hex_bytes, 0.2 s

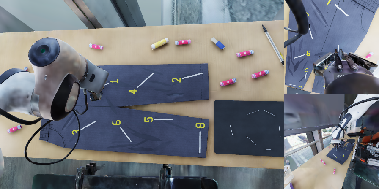R -290 825 186, 0 100 0, -34 0 94, 13. Camera 850, -17 97 18, 99 17 0

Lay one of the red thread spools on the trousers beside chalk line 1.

7E586676A7FB800643931
